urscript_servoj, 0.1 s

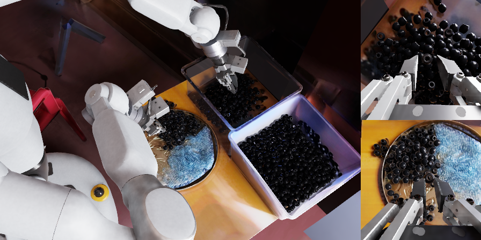R joints 10 59 -75 117 124 -4 73, 408 -17 116, 45 9 -89, 20 -98 1, 15. L joints -25 -78 102 -47 -102 26 14, 711 64 71, 34 -31 -89, -68 -73 0, 30. Camera 273 -500 1018, 19 47 -86, 93 -37 0
servoj([0.1773, 1.0212, -1.3026, 2.0462, 2.1580, -0.0649, 1.2735]) # right
rq_move(217) # right
servoj([-0.4372, -1.3700, 1.7728, -0.8230, -1.7780, 0.4561, 0.2479]) # left
rq_move(176) # left

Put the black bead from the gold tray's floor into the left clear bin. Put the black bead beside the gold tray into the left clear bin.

servoj([0.1984, 1.0279, -1.2858, 2.0236, 2.1906, -0.0926, 1.2656]) # right
rq_move(255) # right
servoj([-0.4608, -1.3537, 1.7699, -0.8593, -1.7816, 0.4642, 0.2386]) # left
rq_move(174) # left
